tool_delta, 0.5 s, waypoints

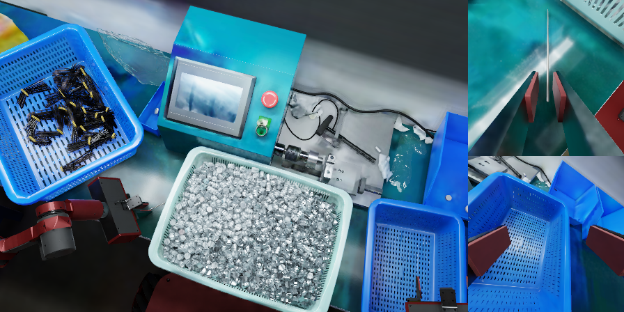R 449 928 78, 27 61 74, 93 -37 -3, 92. L -240 1080 282, 48 85 23, 43 0 -90, 17. Camera 1096, 0 93 37, 100 0 0

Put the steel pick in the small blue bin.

R500500500 L499501499500500500485
